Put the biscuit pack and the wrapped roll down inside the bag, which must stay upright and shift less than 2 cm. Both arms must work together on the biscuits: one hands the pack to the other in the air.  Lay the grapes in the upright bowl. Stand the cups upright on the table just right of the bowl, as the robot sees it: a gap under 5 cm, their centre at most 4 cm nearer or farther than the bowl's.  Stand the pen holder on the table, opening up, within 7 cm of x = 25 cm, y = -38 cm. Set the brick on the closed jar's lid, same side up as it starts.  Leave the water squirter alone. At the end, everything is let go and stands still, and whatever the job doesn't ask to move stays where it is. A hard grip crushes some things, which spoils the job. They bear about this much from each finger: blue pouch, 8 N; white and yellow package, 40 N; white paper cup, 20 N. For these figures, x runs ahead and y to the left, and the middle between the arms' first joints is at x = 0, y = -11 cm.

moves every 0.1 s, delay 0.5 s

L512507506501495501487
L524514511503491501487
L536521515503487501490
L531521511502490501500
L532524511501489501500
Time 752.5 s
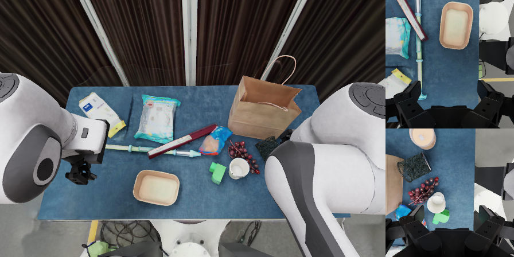C565 R559644285499600497495497400085e554557169 L433642291501600499496499400085e429557173

L534525513502487500500
L539527515503485500500
L531522511501489500500
L532524511501489500500
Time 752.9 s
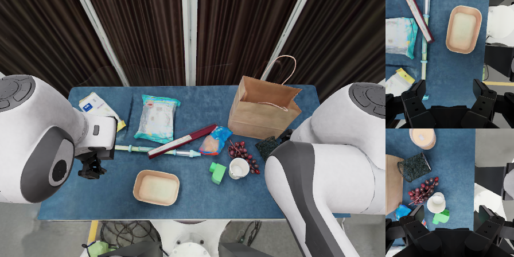C565 R559644285499600497495497400085e554557169 L438644294500600503503503400072e430556175

L534524513502487499500
L539526516503485499500
L531522511502489499500
L532523512502488499500
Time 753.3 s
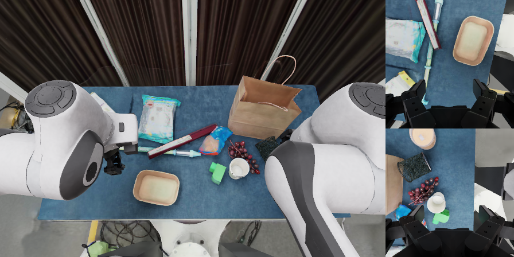C565 R559644285499600497495497400085e554557169 L448649298498600506514506401072e432554179

L534523515502487499500
L539525518503485499500
L530520515501489499500
L530521517501488499500
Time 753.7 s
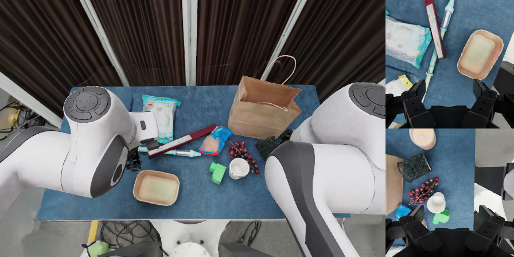C565 R559644285499600497495497400085e554557169 L457654302497599510526510404072e434552185

L530522519502487499500
L535524522503485500500
L527520517502489500500
L530522518502489500500
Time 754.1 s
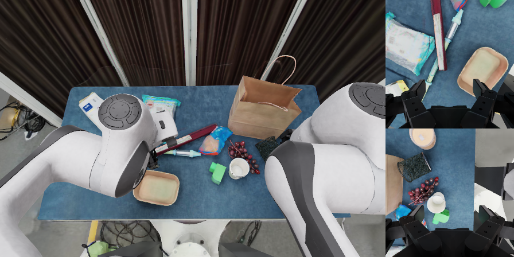C565 R559644285499600497495497400085e554557169 L467660305496599514537514408072e437551192

L532523520503487499500
L537526522504485499500
L529521517502489499500
L532523517502489498500
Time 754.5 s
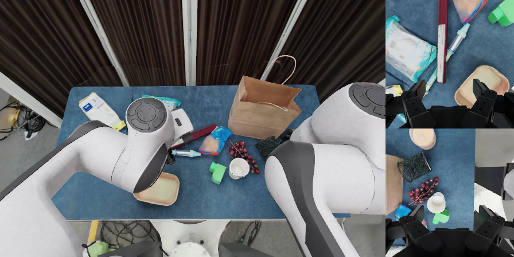C565 R559644285499600497495497400085e554557169 L476665308495598517548517414072e440550200

L533524520502488497500
L538526522503486497500
L531522517502489497500
L534524517502489496500
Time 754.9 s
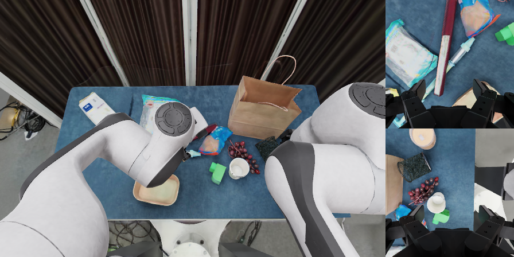C565 R559644285499600497495497400085e554557169 L484670313492598521557521421072e442550210

L536525519502488496500
L541527520503486496500
L534523515502489497500
L534525515502489498500
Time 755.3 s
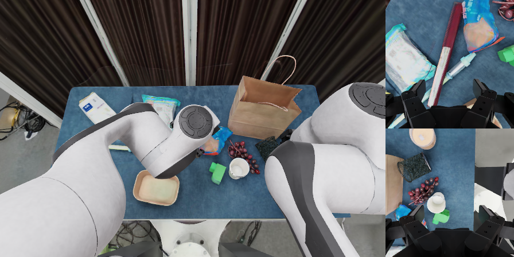C565 R559644285499600497495497400085e554557169 L493675317490597524566525429072e442551222

L533527518502487499500
L534527519503486499500
L529524517502489500500
L524525515502490500500
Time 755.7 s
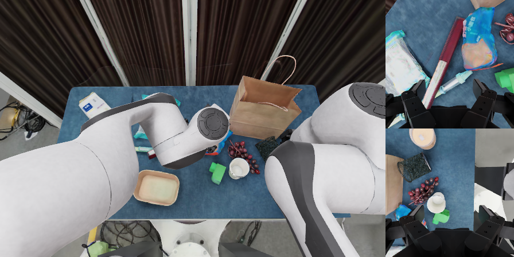C565 R559644285499600497495497400085e554557169 L502680321491596528574525438072e442554234

L518524514502491500500
L514523514502492500500
L512521512502493501500
L510518511502494501500
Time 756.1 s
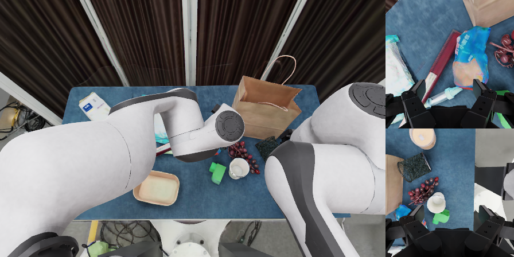C565 R559644285499600497495497400085e554557169 L512685325491595530581525447072e444559244

L509516509502494501500
L508514508502495501500
L507513508502495502500
L507513507501496502500
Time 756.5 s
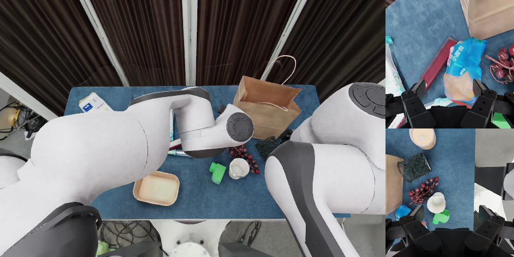C565 R559644285499600497495497400085e554557169 L517690328490594531586524454072e447563251

L507512507501496502500
L505511506501497502500
L503509505501498502500
L501508504
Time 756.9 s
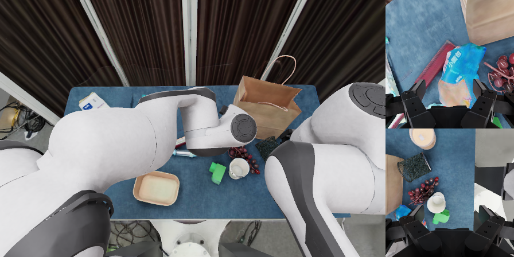C565 R559644285499600497495497400085e554557169 L520693329490594532588524459072e449566254

L500506504
L500506504
L500506504
L501505502
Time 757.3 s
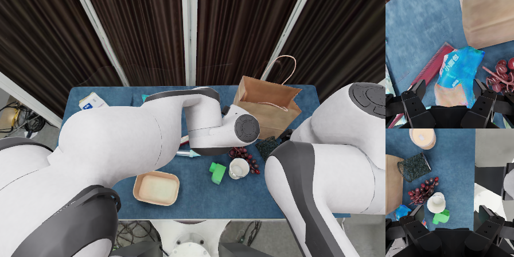C565 R559644285499600497495497400085e554557169 L522695330489594533589524461072e451567256

L501504501
L501502501
hold
hold
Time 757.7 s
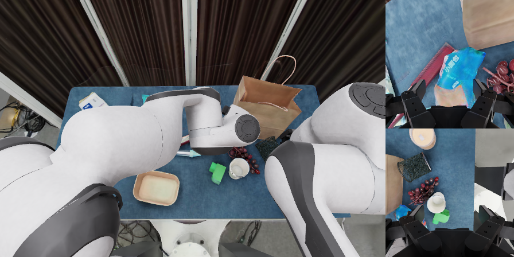C565 R559644285499600497495497400085e554557169 L522695331488594533589525461072e451568256

hold
hold
hold
hold
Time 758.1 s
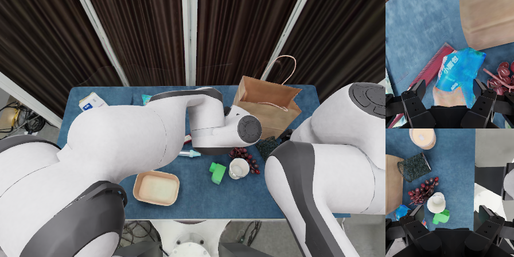C565 R559644285499600497495497400085e554557169 L522697331487593533589526462072e452569257

L497511499500499500500
L496521498500498500500
L496528497
L499524497
L500522498
L502518501
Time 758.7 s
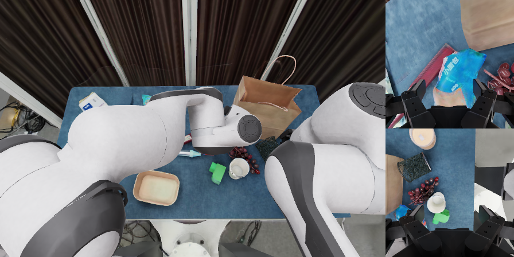C565 R559644285499600497495497400085e554557169 L522697331487593533589526462072e452569258

L502516503500500497500
L502514503500500497500
L503513503500500497500
L503512502500500497500
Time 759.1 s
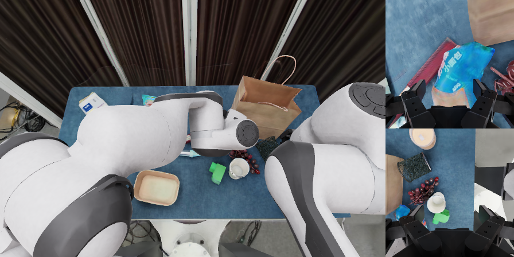C565 R559644285499600497495497400085e554557169 L520703331484593533589528464072e454572260

L504512502500500497500
L504512501500500497500
L504510501500501497500
L505507501500501497500
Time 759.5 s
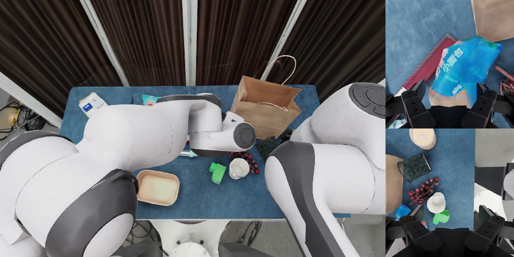C565 R559644285499600497495497400085e554557169 L518707331484593533589528465072e454574261

L505504501500501497500
L506502501500500497500
L506501501499500497500
L505501500499500497500
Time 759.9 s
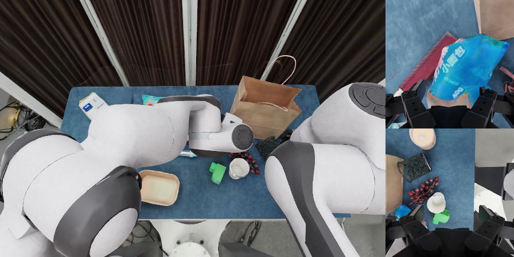C565 R559644285499600497495497400085e554557169 L518710331483593533589528465072e455575263

L504502500
L502502499
L501502499
hold
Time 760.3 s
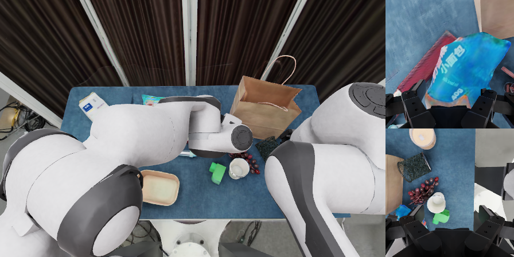C565 R559644285499600497495497400085e554557169 L518711332484593533589528465072e455576263

hold
hold
hold
L500499500500500500473
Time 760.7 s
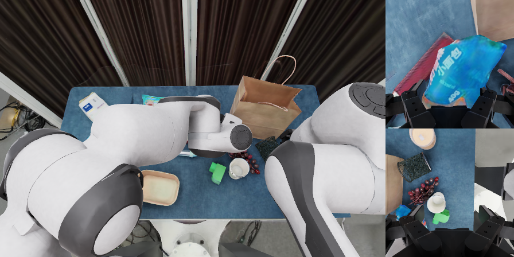C565 R559644285499600497495497400085e554557169 L519712332486593533590526465072e455576263

L500499500500501500473
L500499500500501500477
L499499500500501500485
L499499500500501500494
